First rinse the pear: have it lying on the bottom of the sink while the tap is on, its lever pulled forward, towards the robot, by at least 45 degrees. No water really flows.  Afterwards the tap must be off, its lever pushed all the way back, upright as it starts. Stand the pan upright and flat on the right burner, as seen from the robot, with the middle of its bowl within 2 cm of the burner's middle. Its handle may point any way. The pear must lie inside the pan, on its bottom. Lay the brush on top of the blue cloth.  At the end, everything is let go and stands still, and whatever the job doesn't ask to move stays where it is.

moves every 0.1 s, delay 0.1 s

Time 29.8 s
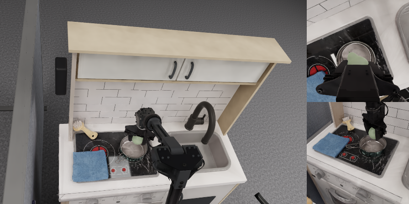C545 R531709393502599514402500518039

R496527493496500500500
R496517496
R495512496
R496507496499500500514
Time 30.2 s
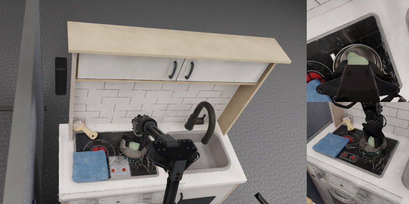C545 R531716392503599512402500518039

R496504496499500500510
R496503496
R496502496
R496502496
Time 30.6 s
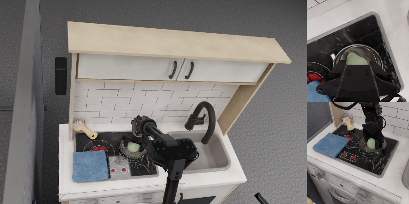C545 R531717392503599512402500519049

R496503496
R497502497
R498501498
hold
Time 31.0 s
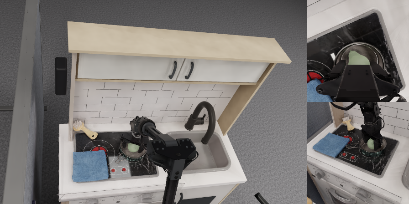C545 R530717391503599511402501518049

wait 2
R500492502
R499485505
R494472505502495501500
R490462505504490502500
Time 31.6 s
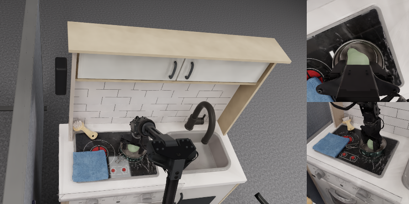C545 R529714390503600508401502515049

R479469508508480504494
R471483510511472505494
R468492508511470505490
R468493508510470505493
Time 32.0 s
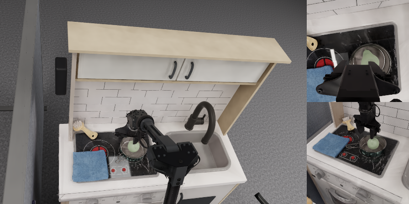C545 R519708393491598519403495476038

R469494507510470505500
R468494508510471505500
R470496508510471504500
R471498508510470505500
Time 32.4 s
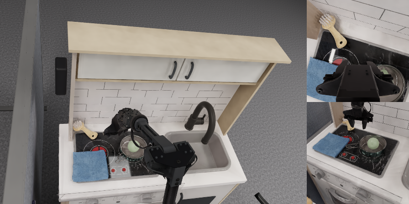C545 R508706396476594525420495440037

R468506508508474504500
R465510509508477503500
R470511506505482503500
R478510503503487502500
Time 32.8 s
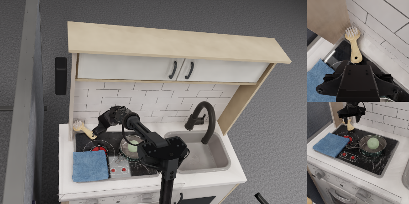C545 R496709399462590524444499417037

R489505502502493501500
R496500502
R498497502
R498497502
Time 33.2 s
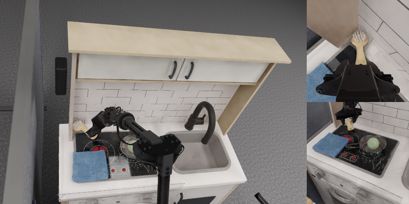C545 R494710399461589523449499414037

R499498502
R499497502
R499498502
hold
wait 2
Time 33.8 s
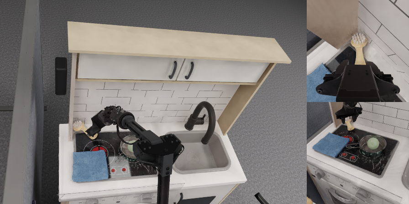C545 R493710400460589523449500414037

hold
R494513503
R488526507
R489528505
R491523502
R494513501
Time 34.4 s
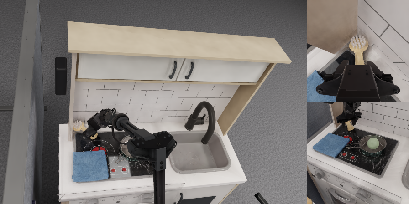C545 R489718402460589523449500414037

R496508502
R498505501500500500495
R500502501500500500495
R500502500500500500493
